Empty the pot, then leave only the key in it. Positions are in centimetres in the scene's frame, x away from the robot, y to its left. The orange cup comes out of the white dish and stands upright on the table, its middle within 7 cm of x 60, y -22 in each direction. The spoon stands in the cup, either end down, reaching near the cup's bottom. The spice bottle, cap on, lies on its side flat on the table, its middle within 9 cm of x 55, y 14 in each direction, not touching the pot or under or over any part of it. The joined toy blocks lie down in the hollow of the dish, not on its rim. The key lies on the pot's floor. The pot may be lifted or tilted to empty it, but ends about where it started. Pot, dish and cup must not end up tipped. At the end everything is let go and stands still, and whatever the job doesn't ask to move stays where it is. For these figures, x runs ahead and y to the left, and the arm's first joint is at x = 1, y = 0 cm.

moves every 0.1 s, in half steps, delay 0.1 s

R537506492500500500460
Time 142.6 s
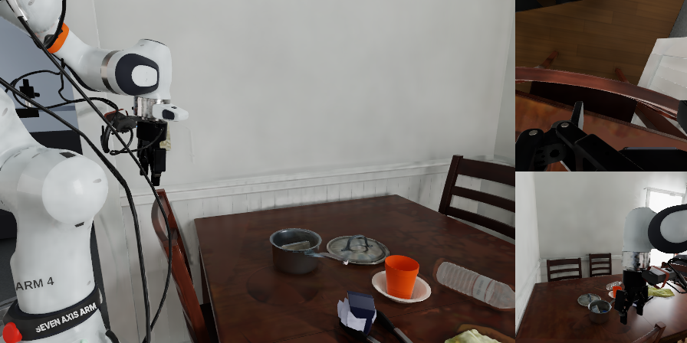C514 R425566462483598502443488581088e394462354

R577514485500500498460
R628522474502502498460
R664530468502502498464
R679534465502502498474
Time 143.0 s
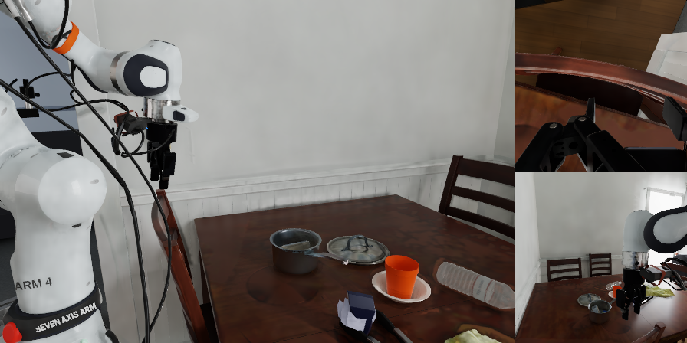C514 R435568460484599503444488582062e396461356

R682536466502500498483
R680536468502500496492
R680532474
R685530476
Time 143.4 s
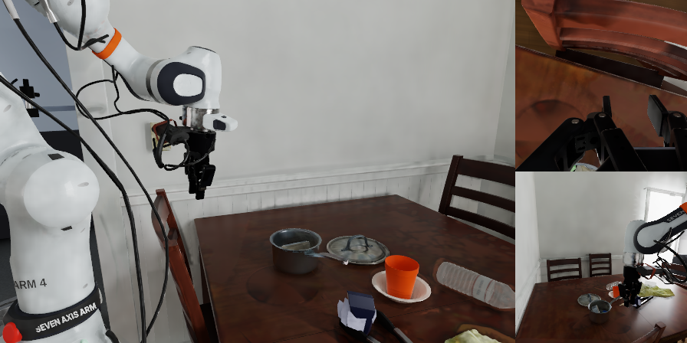C514 R461573453485599505445488583040e402459364

R687530478502498496500
R691532477
R691534475500500496500
R693534475
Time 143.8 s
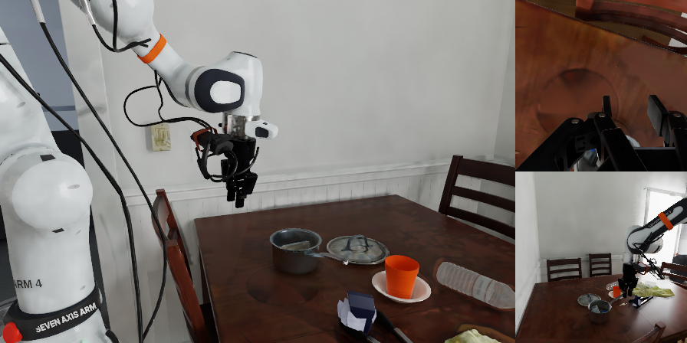C514 R486577448487599507446487583040e413457374

R695534475500500496500
R696536475
R698536473
R698536475500498496500
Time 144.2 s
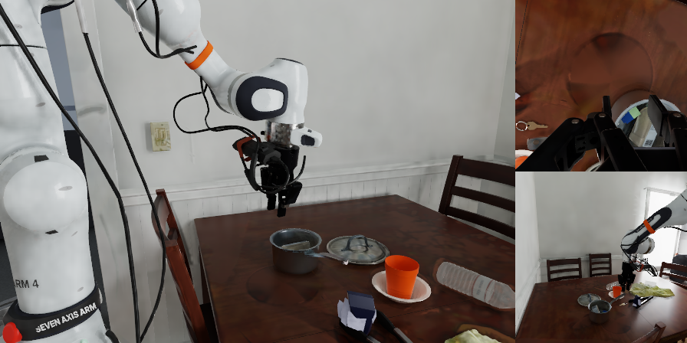C514 R512582442488599507447488584040e429459383

R699536477
R697536479502500498500
R697536479
R695536477504500500500
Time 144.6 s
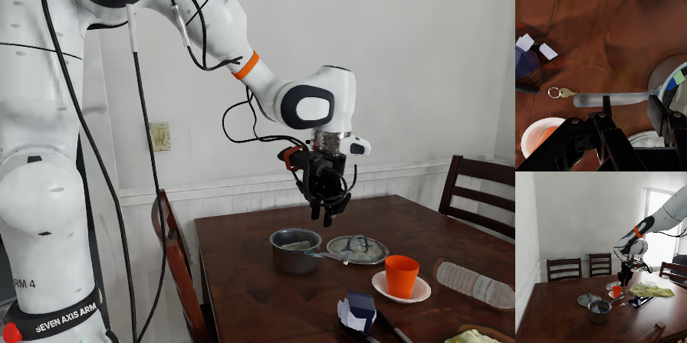C514 R539587437492599507447489584040e445466391

R693534475
R693534475
R695532475502500502500
R691540479
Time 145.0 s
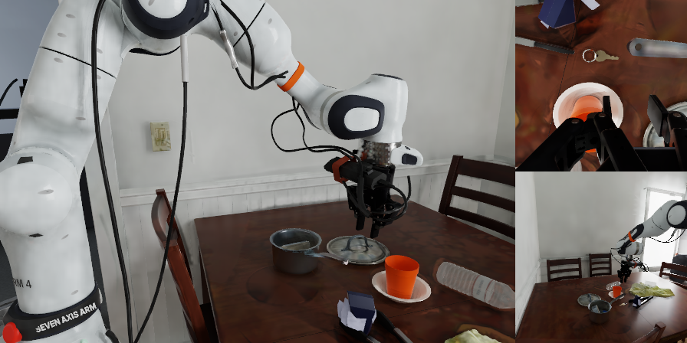C514 R565592431493599508448489585040e463478396

R687548480504500500500
R642562492
R599572502
R555554513
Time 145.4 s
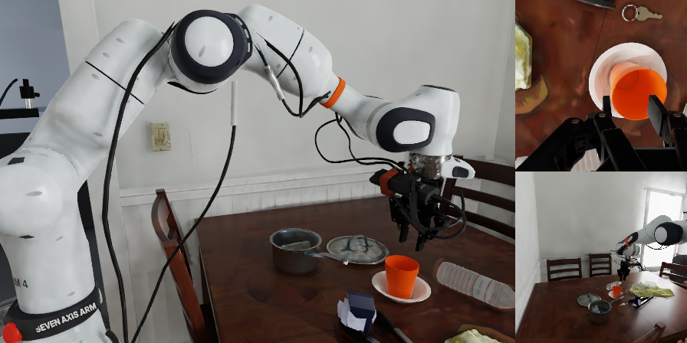C514 R588599426494599509449490586040e478494397

R532528517
R520500516
R513486513
R509482509
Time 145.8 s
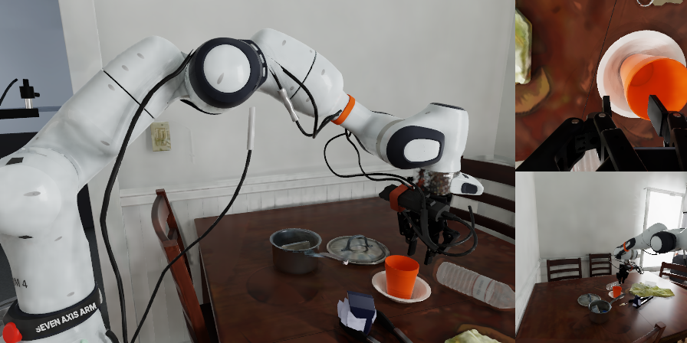C514 R592606427494599508449490585040e483502398

R507486505
R504492504
R504500502
R502504500
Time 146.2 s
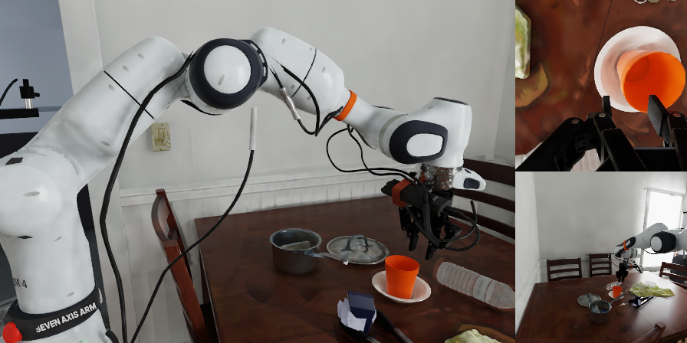C514 R593604428494599509448489585040e483503398

R500504502
R500502502
hold
hold
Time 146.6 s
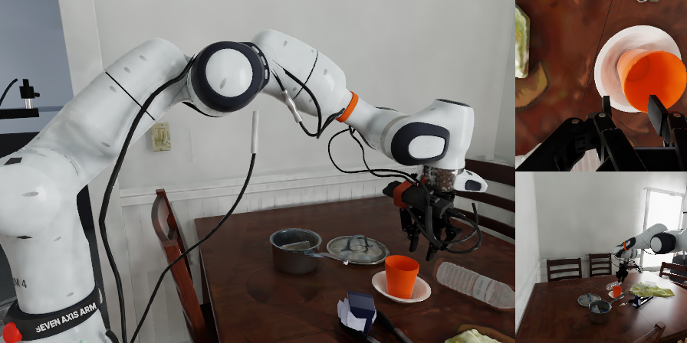C514 R593605428493599510448488585040e484504397

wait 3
R496526502
R497552508
R495574511
R499584512
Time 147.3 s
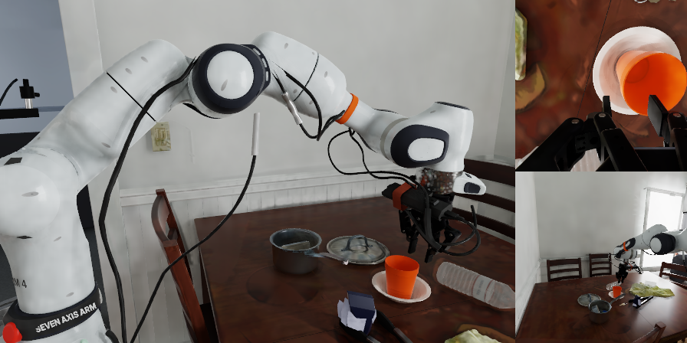C514 R592607429492599510448487584040e484505398

R505574510
R509560509
R505542506501500494500
R498530502501500494500
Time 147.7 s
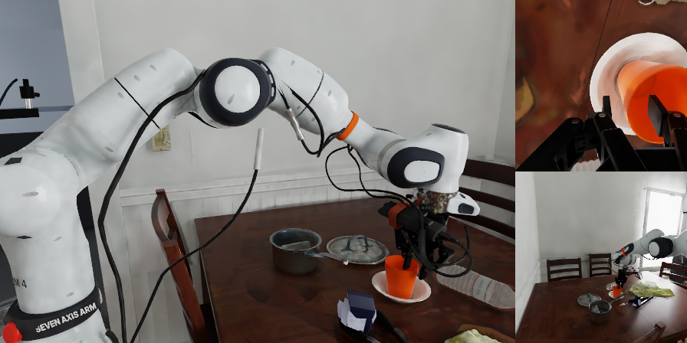C514 R591618430490599510448487585040e486510398

R500518500501500494500
R500512500499500494500
R500506500
R500506500
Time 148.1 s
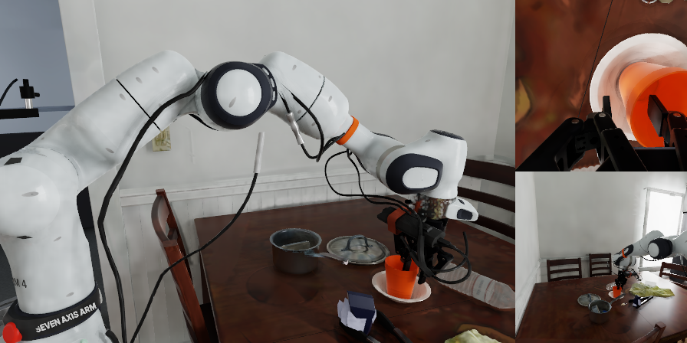C514 R591621430491599510448486584040e487511399

R500506500
R500506500
R498504500500500496460
R496500500500500498460
R496496498500500498462
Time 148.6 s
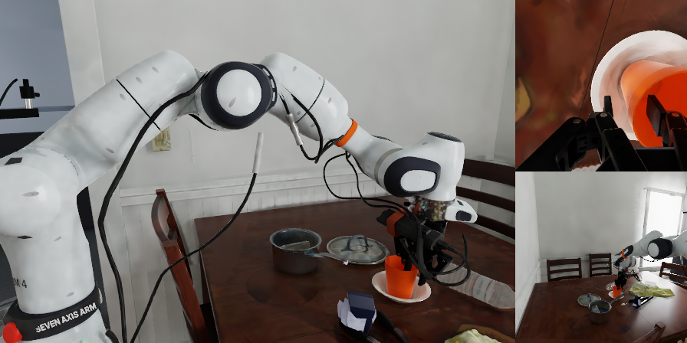C514 R591622430493599510448488584033e486510399

R496492498500500500472
R496492496500500500481
R498492498500500500490
R498498496500500500494
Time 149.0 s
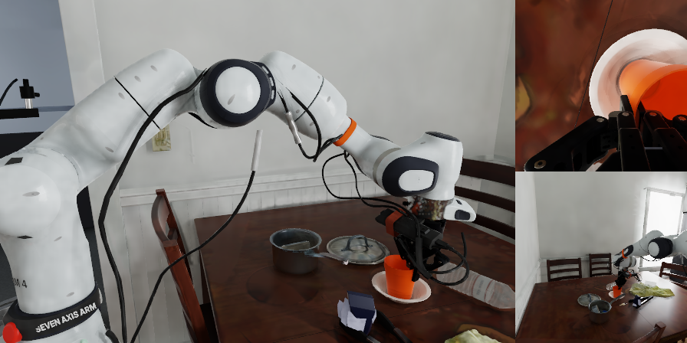C514 R591621430494599510448488584006e486510399

R498502498500500500494
R500502498500500500494
hold
hold
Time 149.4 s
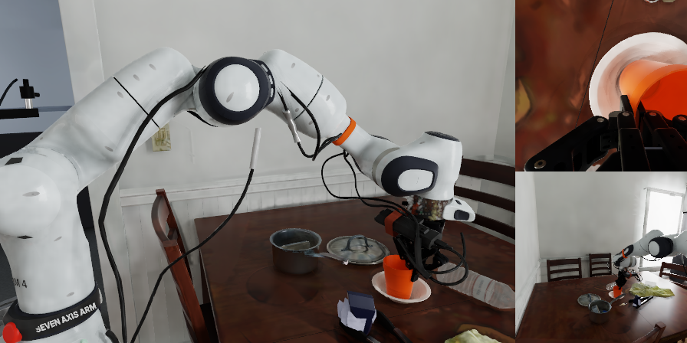C514 R590621430493599510448488584006e486509399

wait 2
R500474504
R497448508
R488432517500480500494
R476428522498460500494
R457438532494442503494
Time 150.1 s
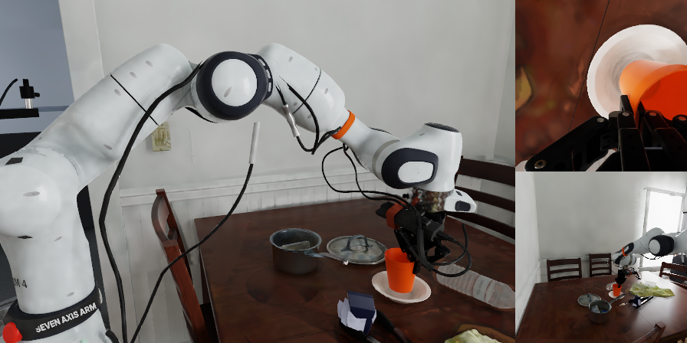C514 R592617431495599511446488583006e485507399

R446452539492432503494
R435468551492428503494
R429480557494426503494
R427488559494426503494
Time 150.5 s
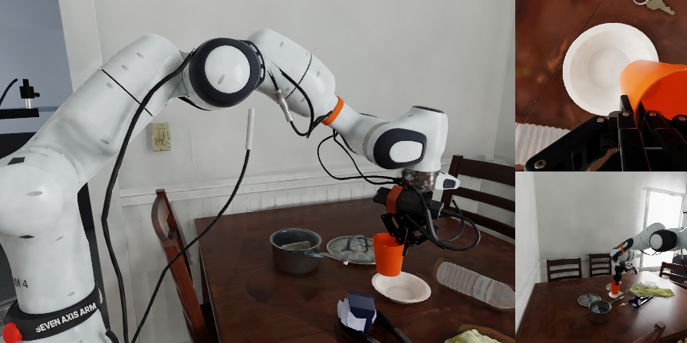C514 R586608439494599508420490559006e481501400

R427492557494426503494
R435498551494426503494
R440504544494426503494
R449518535494426505494
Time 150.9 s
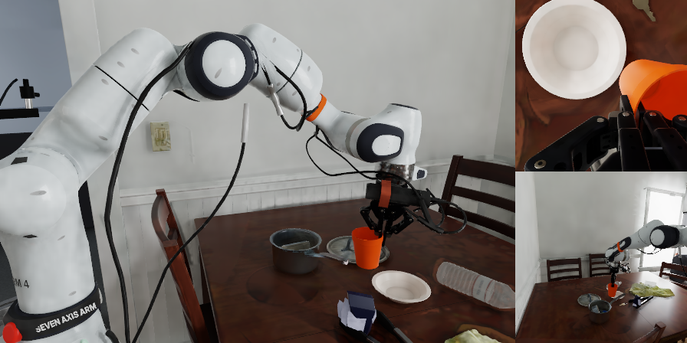C514 R576608450491600504404490526006e478498403

R457528528494426505494
R468540519494428505494
R475550514494430505494
R487558509496450504494
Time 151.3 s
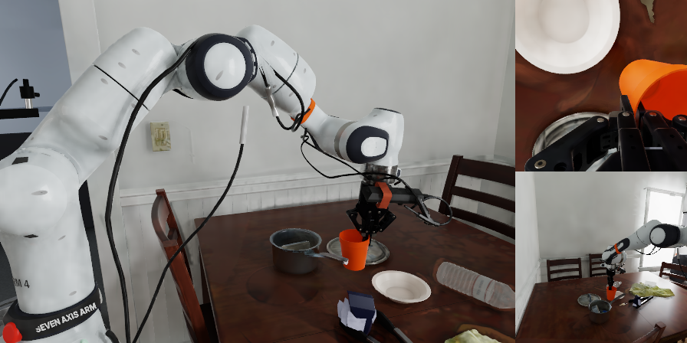C514 R570611455490599501401490493006e477497405

R495564507496470504494
R504558502496486502494
R514550501498494500494
R520534502
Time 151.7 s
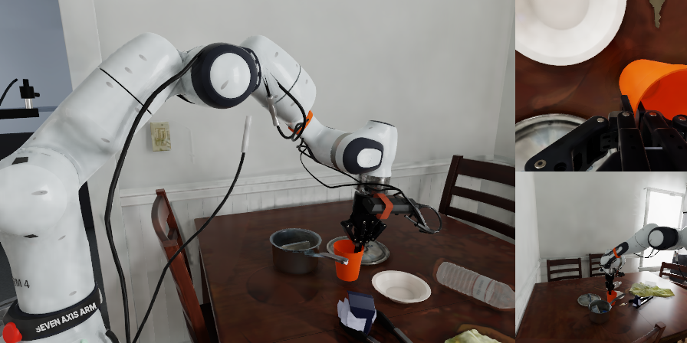C514 R565619456487599497405486473006e478500406

R522520504
R523510506
R525506506
R521506506
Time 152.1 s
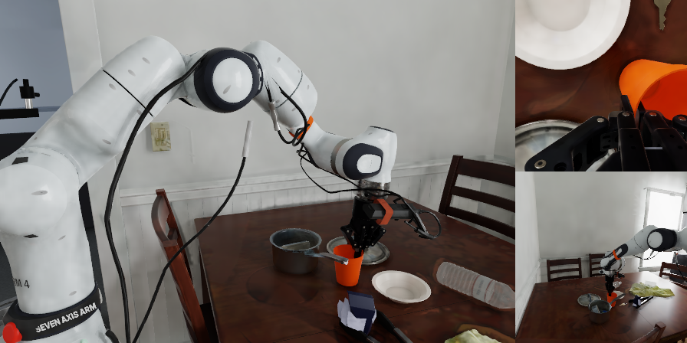C514 R565622456487599497405486472006e479502406

R514506503
R508504501
hold
hold
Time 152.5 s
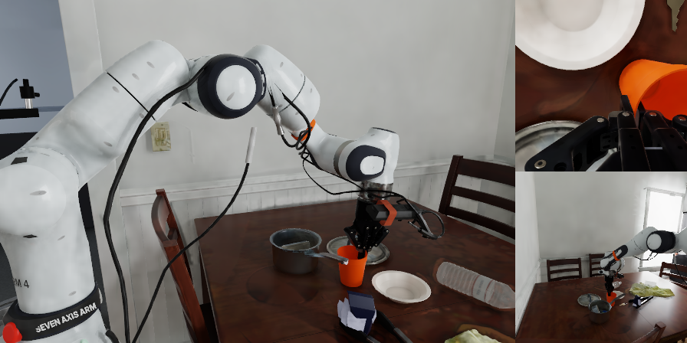C514 R568623457488599497405488471006e481504406

R496496498
R492498499
R492498497
R494498497
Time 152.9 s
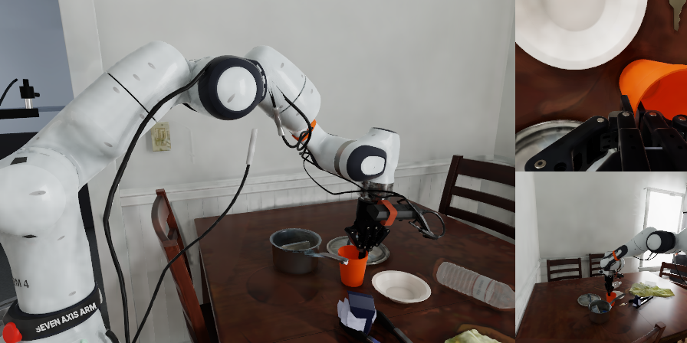C514 R569623457488599497405488472006e481505406

R496498496
R496496498
R498496498
R498496498
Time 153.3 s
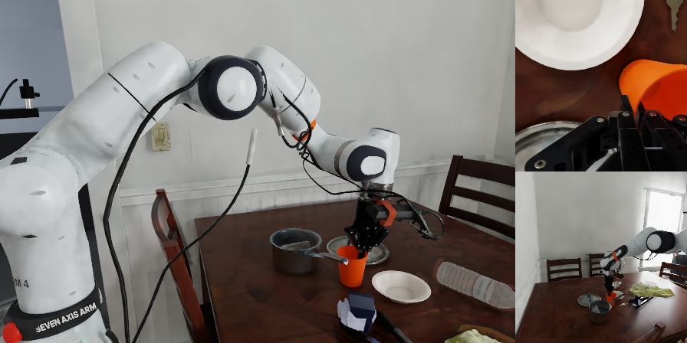C514 R568623457488599497405487472006e481505406

R498496498
R498496498
R498496498
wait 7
R498502498500500500530
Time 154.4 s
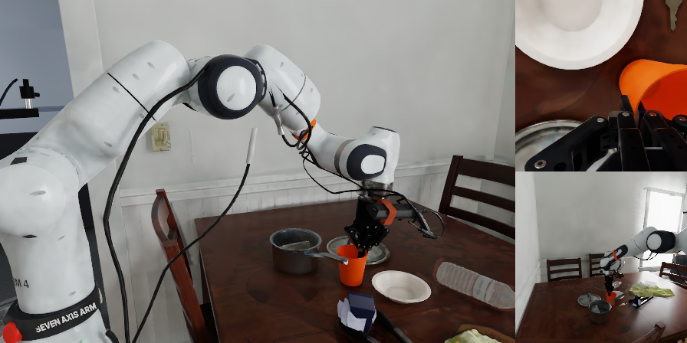C514 R568622457488599497405487472006e481505406

R498502498500500500530
R498500498500500498528
R500500500500500498519
R500500500500500498511
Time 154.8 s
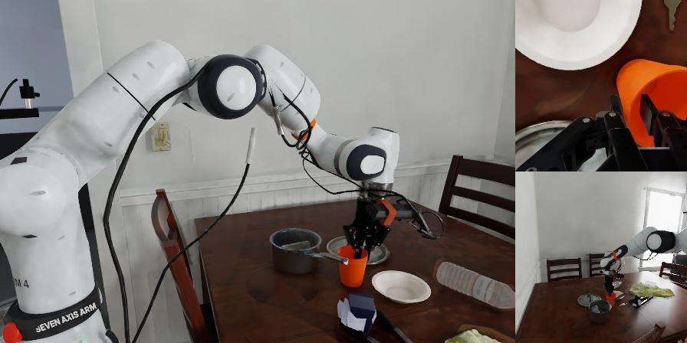C514 R568623457487599497405487472030e481504406

hold
R504502502
R504502502
R504502502
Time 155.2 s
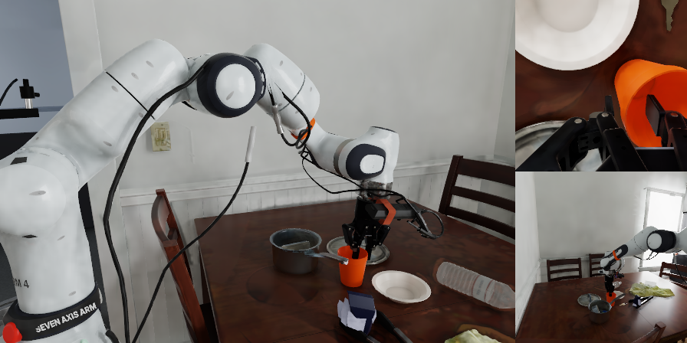C514 R567622457487599496405487472036e480504406

R504502502
R504502502
hold
hold
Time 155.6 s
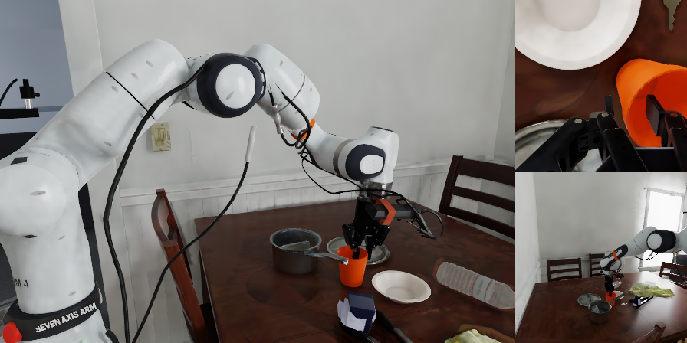C514 R568622457488599497405488472036e480504406

R500468504
R499436508
R489420513503484492500
R475418516507466485500
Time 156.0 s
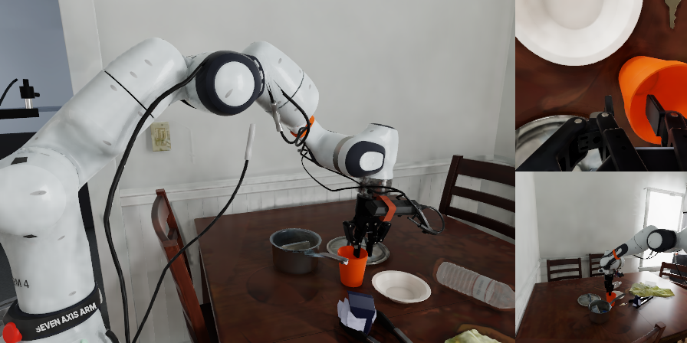C514 R569619458490599497405490472036e479502406

R456432518510450477532
R444446522511438473532
R426462523509432473530
R416470524507428473521
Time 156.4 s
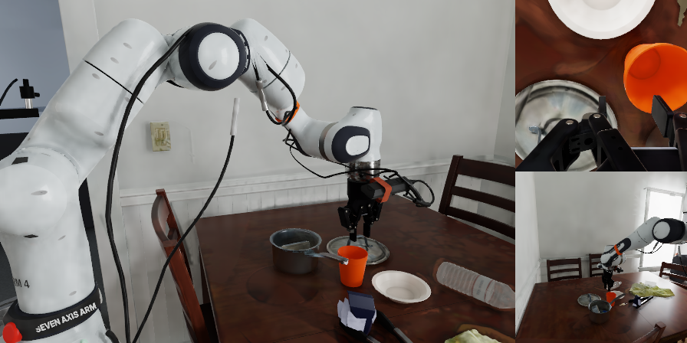C514 R567609462503600501413503451051e473491404

R406476529508426475513
R402478530506426475500
R401478532504424480500
R403478532504424482500
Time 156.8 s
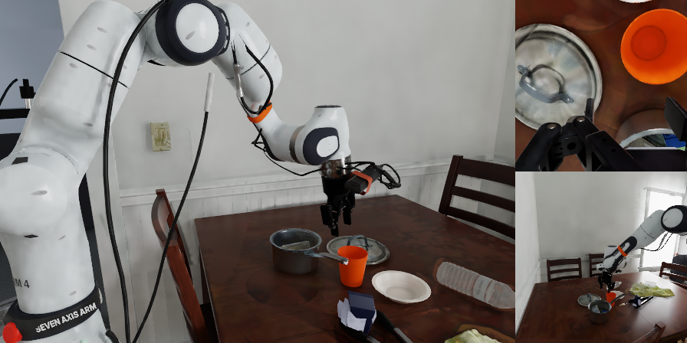C514 R555606469516598507436516425069e465481402

R405478533505422487500
R409478533503422490500
R415478532505422493500
R419480536506422495500
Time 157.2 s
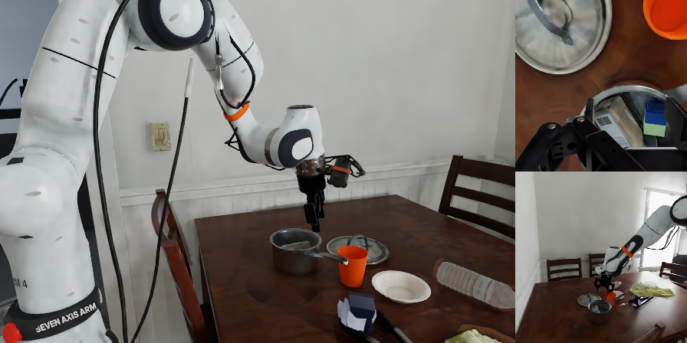C514 R540604475518597516470521407069e459476399

R433494535508424499500
R445508533510424503500
R466524527511440505500
R484538526511454505500
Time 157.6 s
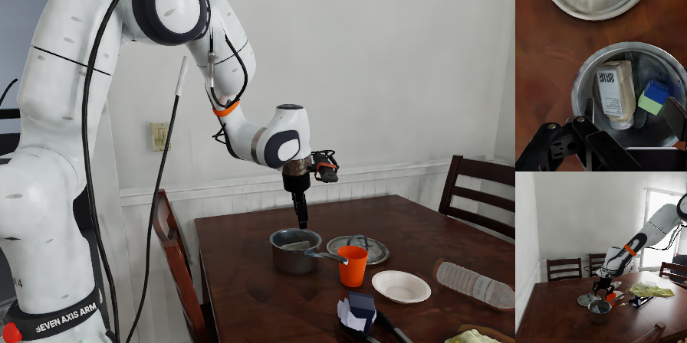C514 R529604479512597523507522403069e458474395

R498532522509474505500
R504522524509484505500
R510508523508492503500e531520487
R512496525508494503500
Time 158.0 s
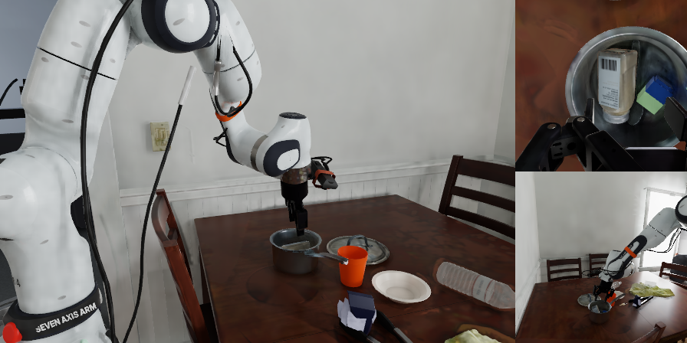C514 R526609479507597525520523405069e462476393

R516492523506496501500
R518494520506496501500
R516496517
R511500513
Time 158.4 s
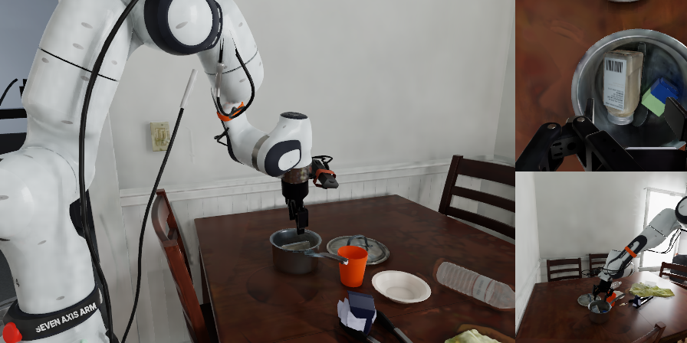C514 R527608481506596527521526406069e463476392

R505504508
R500504502
hold
R496498496
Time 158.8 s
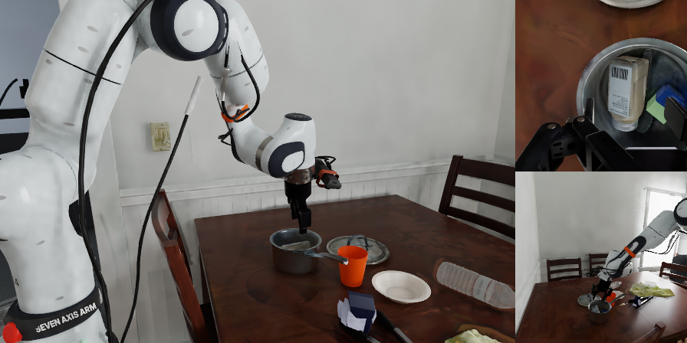C514 R528609483506595529522528406069e466478392

R496496496
R497496494
R497496494
R499496494
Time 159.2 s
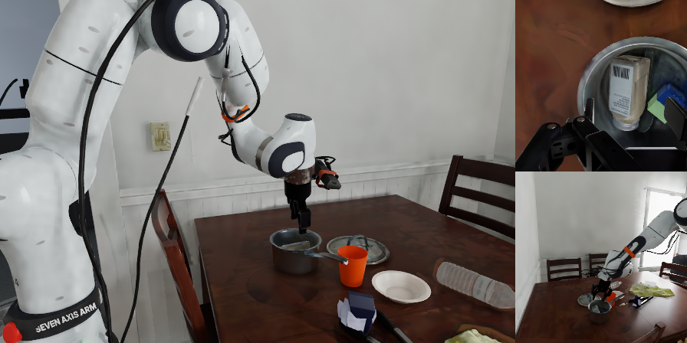C514 R528609483505595529522527406069e466478392

R499496494
R500496496
R500496496
R500496496
hold
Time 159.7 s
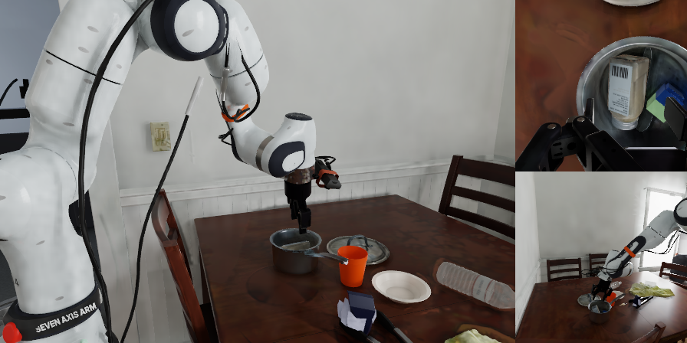C514 R528609483505596529522527406069e466478392

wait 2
R498502498
R498504498
R505524508500504502500
R512546517503506506500
R516568523503508506500
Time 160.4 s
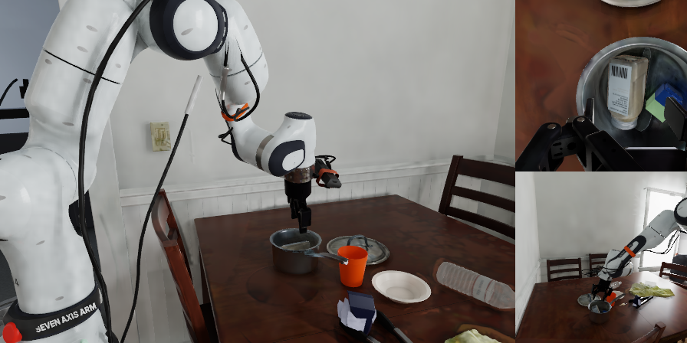C514 R528609482505596528522527406069e466478392

R521584532503508508500
R522586538504508504500e564574522
R522582540506506501500e560572522
R520572536506506499500
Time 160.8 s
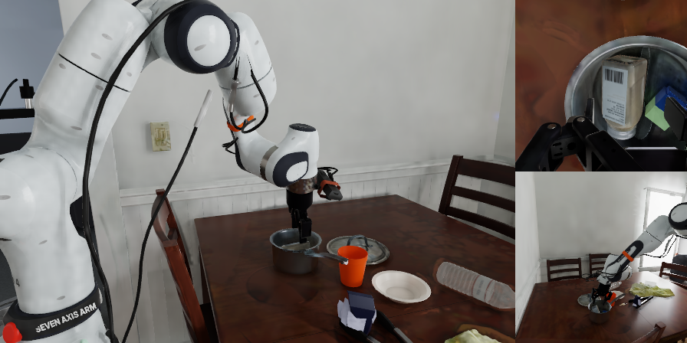C514 R528617483502596527520526405069e470483394

R519562532506506499500
R519552532506504497500
R517548532506504497500
R515544529506504497500
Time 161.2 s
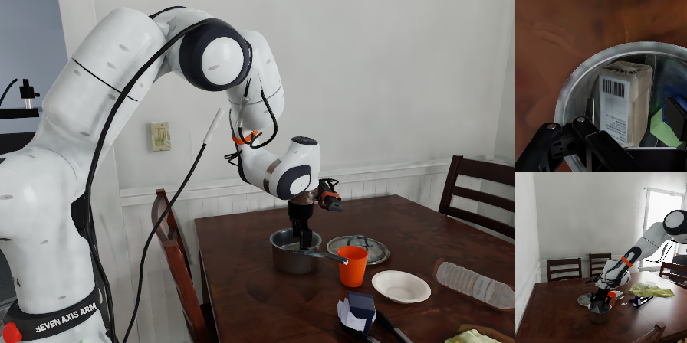C514 R528625484501596528519527406069e475489395

R510544523504504498500
R502536516504504498500
R495532511504504496500
R497526508504504496500
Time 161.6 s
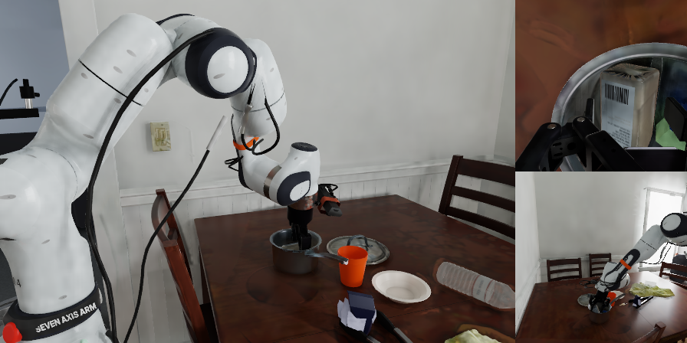C514 R528629486501596528519527406069e476491396

R497522506504504498500
R496522504
R498520504
R501518506504506498500
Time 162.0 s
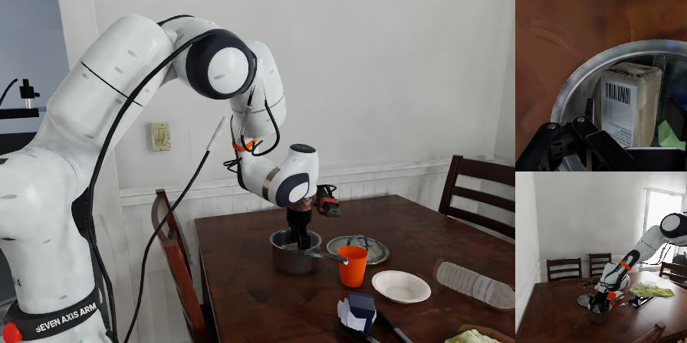C514 R527629486501596528519528406069e477492397

R501516506504506498500
R501514506
R501510506
R500504504
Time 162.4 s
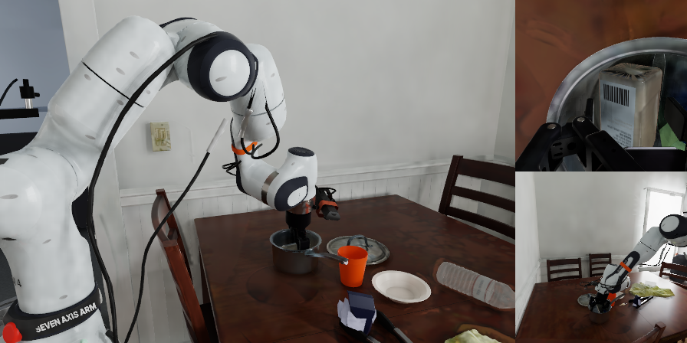C514 R527631486503595530517529406069e477493397

R502500504
R502498502
R502496502
R502496502
R502496502
R502496502
R502496502
R502496502
R502496502
R502496502
R502496502
R502496502
R502496502
R502496502
hold
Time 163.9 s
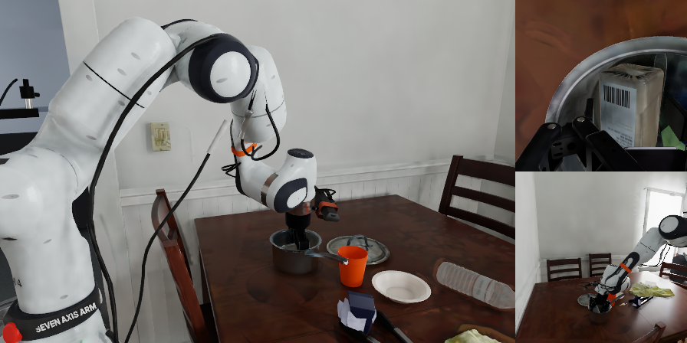C514 R527632486503595530517529406068e477493398

hold
hold
hold
hold
R498502500498498500460
